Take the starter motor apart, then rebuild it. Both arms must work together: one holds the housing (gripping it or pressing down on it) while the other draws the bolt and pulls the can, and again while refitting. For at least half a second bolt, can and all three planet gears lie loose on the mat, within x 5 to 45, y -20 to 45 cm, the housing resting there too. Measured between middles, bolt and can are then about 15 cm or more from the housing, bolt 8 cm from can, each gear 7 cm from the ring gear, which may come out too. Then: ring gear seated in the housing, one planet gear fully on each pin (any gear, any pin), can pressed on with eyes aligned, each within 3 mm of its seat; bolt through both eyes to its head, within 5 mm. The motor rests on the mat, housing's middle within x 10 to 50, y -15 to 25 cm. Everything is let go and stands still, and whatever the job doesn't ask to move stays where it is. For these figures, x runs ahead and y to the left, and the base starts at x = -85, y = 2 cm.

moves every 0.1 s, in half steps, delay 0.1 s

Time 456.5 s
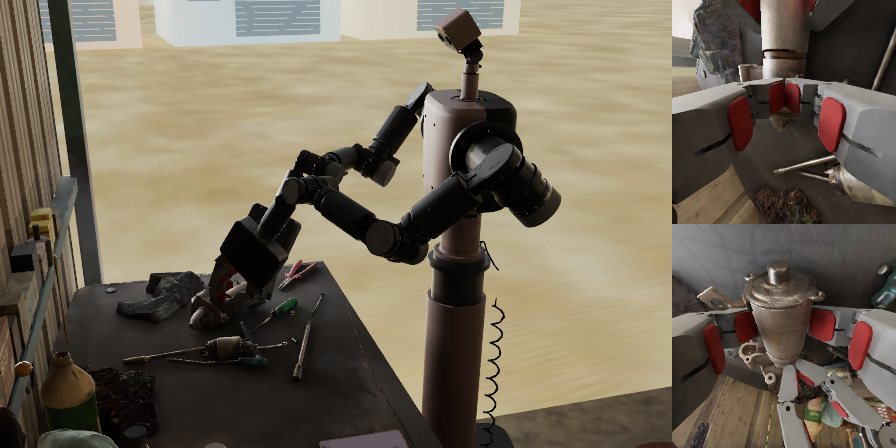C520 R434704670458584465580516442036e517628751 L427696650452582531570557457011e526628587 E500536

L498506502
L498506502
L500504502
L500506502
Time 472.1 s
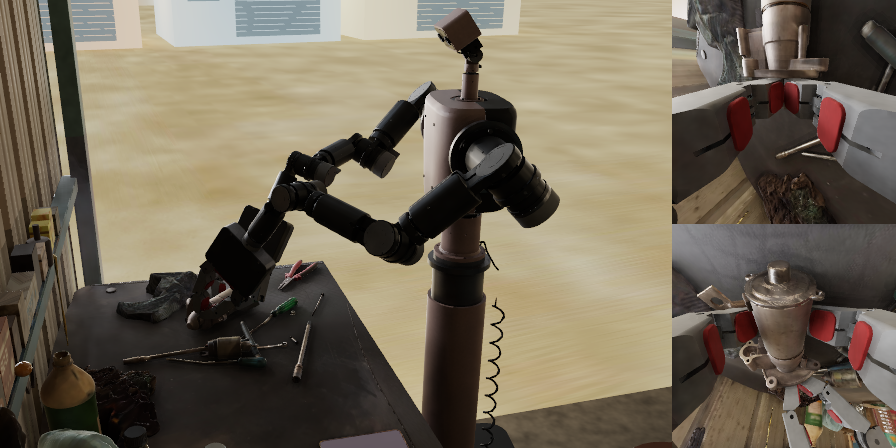C520 R430706668459584465581516444036e516619746 L419696639448580530568560458011e525626582 E500536

R500498496 L504502502
R500498496 L502502504
R500498496 L502502504
R500498496 L504502504
R500498496 L504502504
R500498496 L504502502
R500498496 L504502502
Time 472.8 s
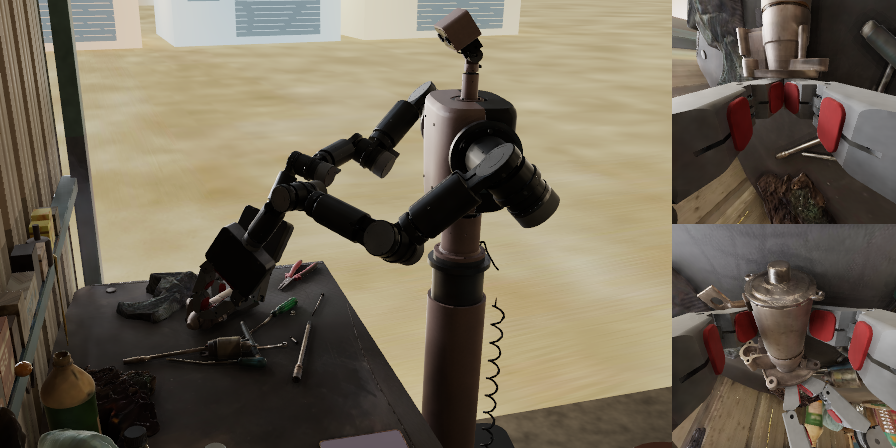C520 R430706668459584465581516444036e516619746 L419696639448580530568560458011e525626582 E500536

R500498496 L504502504
L504502504
L504502506
R500498496 L503502508
R500500496 L503502508
L503502510
R500498496 L505502510
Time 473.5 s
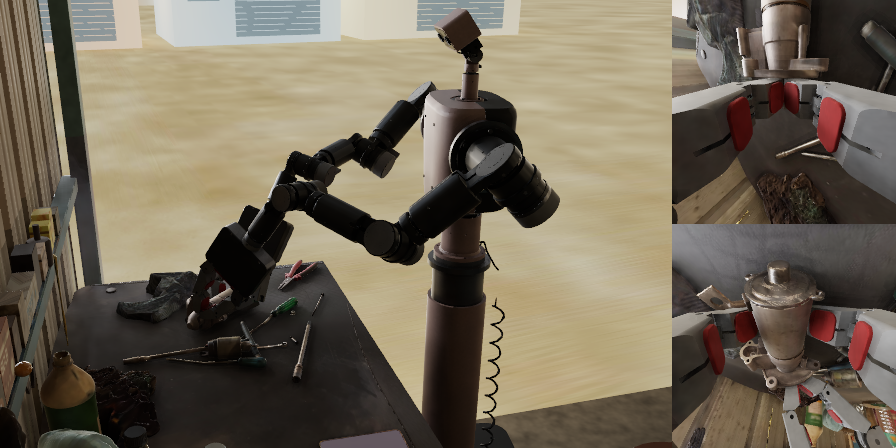C520 R430706668459584465581516444036e516619746 L419696639448580530569560458011e525626582 E500536

R500498496 L505502512
R500498496 L505502510
R500498496 L505504510
R500498496 L505504510
R500498496 L505504510
R500498496 L505502510
R500498496 L505502510
R500498496 L505504508
R500498496 L505504508
R500498496 L505504510
R498498496 L505502510
R500498496 L505502508
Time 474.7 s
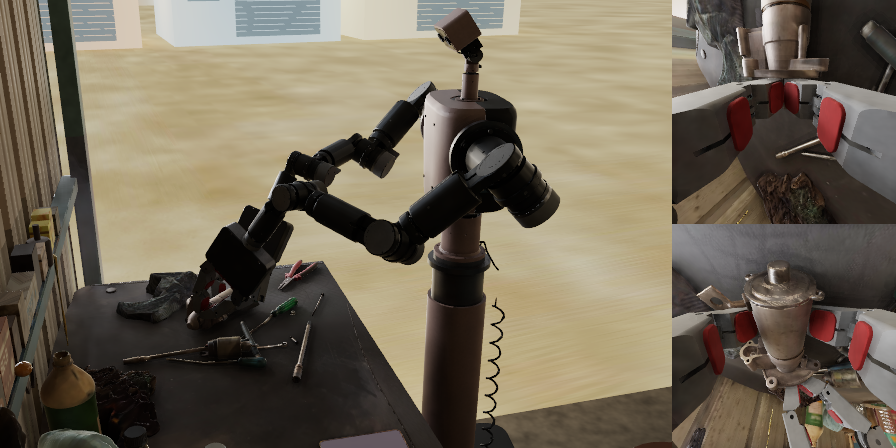C520 R430706668459584465581516444035e516619746 L419696639448580529569559458011e525626583 E500536

R500498494 L505504508
R500500494 L505504508
R500498496 L505502508
R500498496 L505502510
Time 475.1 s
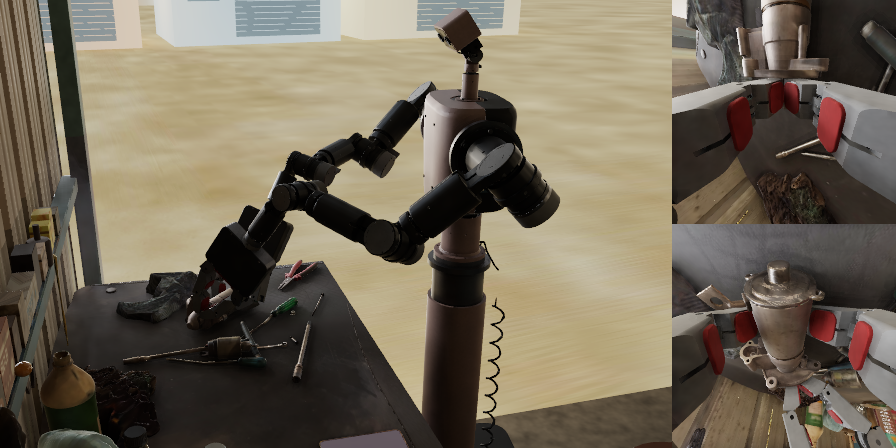C520 R430706668459584465581516444035e516619746 L419696639448580529569559458011e525626583 E500536

R500498496 L505504510
R500498496 L505504508
R500498496498498500490 L505502508
R500498496498496498490 L505502510
R502498498498496498490 L505504508
